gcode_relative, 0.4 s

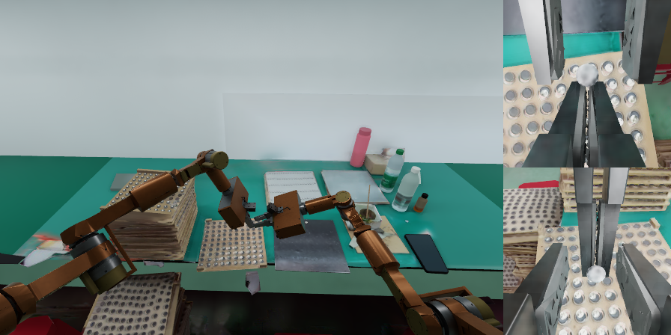R 738 -18 156, 6 90 -42, 100 -7 1, 21. L 742 7 141, -4 -46 -89, -100 7 0, 0. Base. Camera 158 0 742, 84 0 -54, 1 -100 0

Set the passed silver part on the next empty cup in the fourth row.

T1 G91 G1 X4.1 Y-16.6 Z0.0 A0.1 B0.0 C-1.6 S19.3
T2 G91 G1 X1.4 Y13.5 Z-6.4 A1.0 B-0.1 C0.0 S0.0
